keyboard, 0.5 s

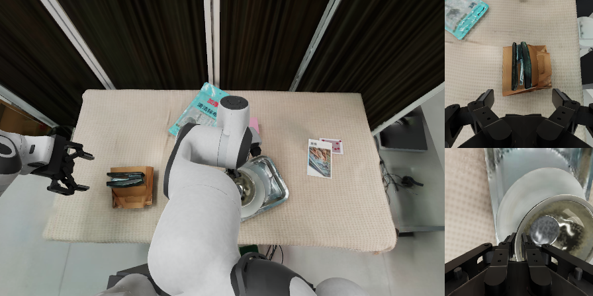R 31 814 225, 0 96 -28, 35 -26 -90, 9. L -395 693 192, 42 91 1, 4 -1 -100, 85. Camera 877, 1 93 37, 100 -1 0

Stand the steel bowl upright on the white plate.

R> d8 f7 w10 i5 l2 x9 L> x1
